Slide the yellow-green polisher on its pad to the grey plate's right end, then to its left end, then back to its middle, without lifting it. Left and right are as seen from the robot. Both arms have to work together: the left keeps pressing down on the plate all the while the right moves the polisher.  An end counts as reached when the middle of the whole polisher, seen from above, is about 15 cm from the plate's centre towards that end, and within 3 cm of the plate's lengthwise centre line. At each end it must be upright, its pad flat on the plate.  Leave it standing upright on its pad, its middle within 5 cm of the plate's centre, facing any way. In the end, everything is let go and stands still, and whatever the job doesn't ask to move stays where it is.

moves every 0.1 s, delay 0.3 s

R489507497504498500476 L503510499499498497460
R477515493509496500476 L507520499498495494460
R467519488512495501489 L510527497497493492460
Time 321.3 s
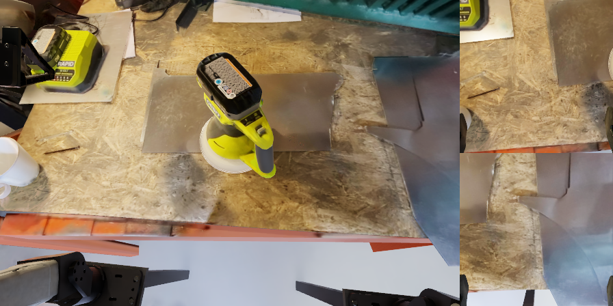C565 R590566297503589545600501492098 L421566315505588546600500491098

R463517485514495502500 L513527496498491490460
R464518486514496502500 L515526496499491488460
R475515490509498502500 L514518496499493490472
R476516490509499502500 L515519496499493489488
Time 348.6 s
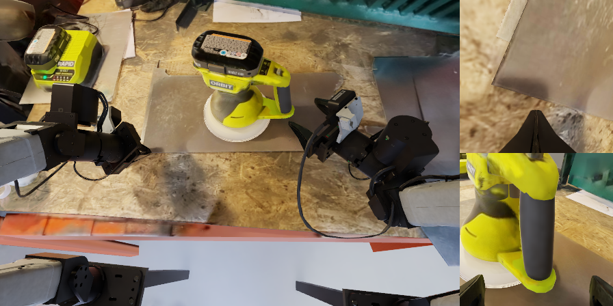C565 R533612326437517576575489565074 L445632314536587534576452544000

R499499496 L496486511505500501500
R499499496 L496486510505500501500
R498499496 L496486511505500501500
R499499496 L496486511505500501500
R498499496 L496486511505500501500
R498499496 L496486510505500501500
R499499496 L496486511505500501500
R498499496 L497488509505500501500
R498499496 L497491507504500501500
R499499496 L497491507504500501500
R499499496 L497491507504500501500
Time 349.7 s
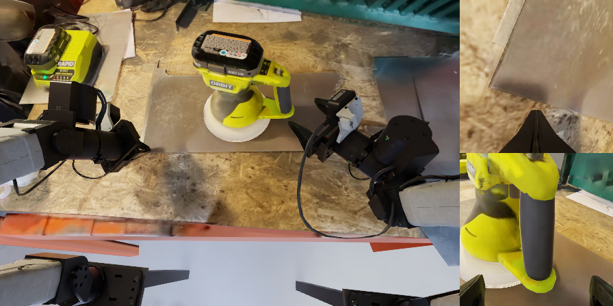C565 R533612326437517576575489565074 L445631315536587535576451543000

R498499496 L497491506504500501500
R498499496 L497491506504500501500
R499498497 L497493506503500501500
R499499497 L497495505
R498498496 L497495505
R498498496 L497495505
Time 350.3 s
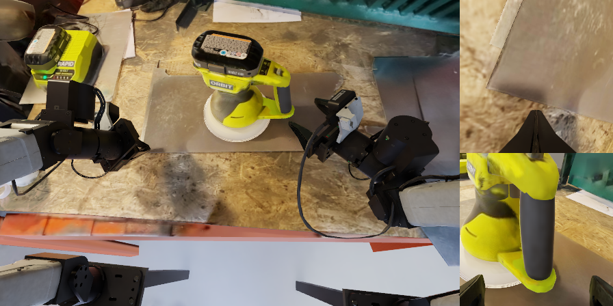C565 R533612326437517576575489565074 L445630315536586536576451542000

R498499496 L497495505
R498498497 L497495505
R498498496 L497496504
R498498496 L498497502
R498499496
R498499496
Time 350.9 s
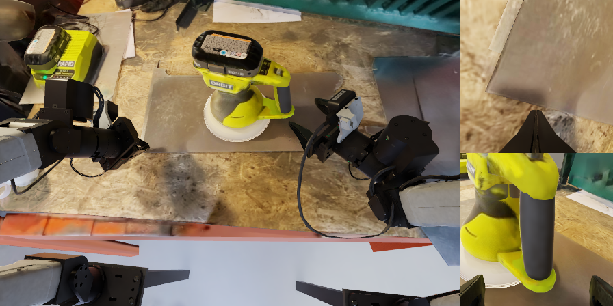C565 R533612326437517576575489565074 L445629316536586537576450542000

R498499496
R498498497
R498498496
R498498497
R498499497
R498499497
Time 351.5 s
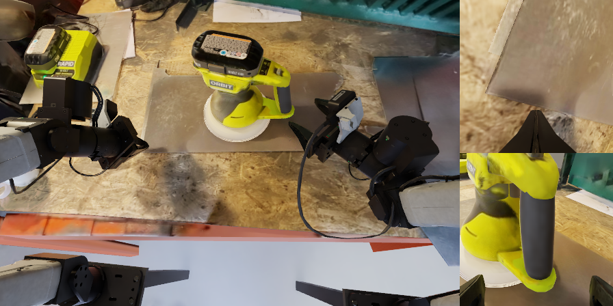C565 R533612326437517576575489565074 L445629317535585538576450541000

R498499497
R498499497
R498499497
R498499497
R498498498
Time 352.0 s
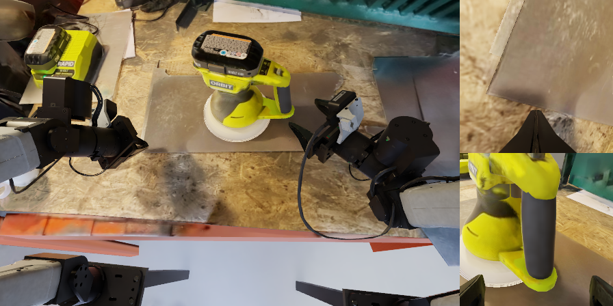C565 R533612325437517576575489565074 L444629317535586538576450541000

done
